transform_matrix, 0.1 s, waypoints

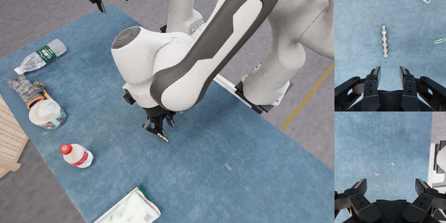R 321 -253 285, -5 1 -100, -100 2 5, 85. L 437 134 97, -5 31 -95, -99 -14 1, 34. Camera 590 308 661, -31 -34 -89, -74 67 0
right matrix: -0.020 -0.999 -0.050 0.321 -1.000 0.020 0.011 -0.253 -0.010 0.050 -0.999 0.285; gripper: 0.085
left matrix: 0.136 -0.989 -0.051 0.437 -0.940 -0.145 0.309 0.134 -0.313 0.006 -0.950 0.097; gripper: 0.034

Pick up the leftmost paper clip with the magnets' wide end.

left matrix: 0.152 -0.987 -0.058 0.449 -0.926 -0.162 0.341 0.124 -0.346 0.002 -0.938 0.067
